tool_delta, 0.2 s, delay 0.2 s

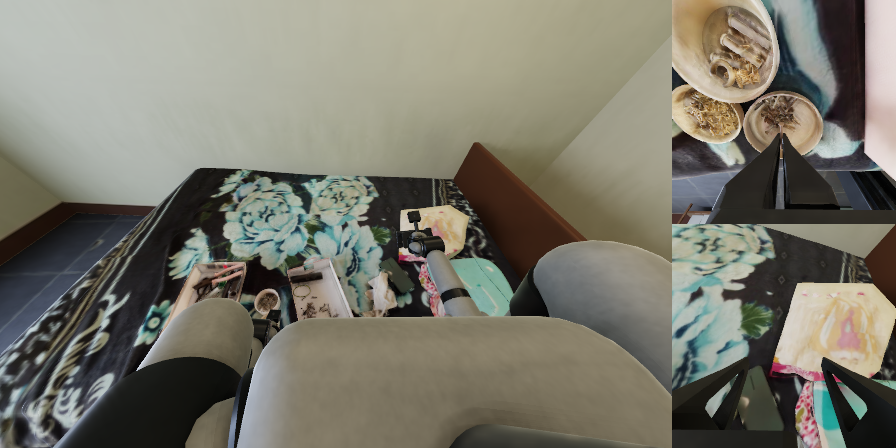R 335 624 522, 13 67 73, 98 -21 1, 89. L -210 804 132, 0 100 0, 100 0 -4, 3. Base. Camera 824, 1 73 68, 100 -2 0

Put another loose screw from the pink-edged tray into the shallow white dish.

R500500500500500500499 L500500501500500500520
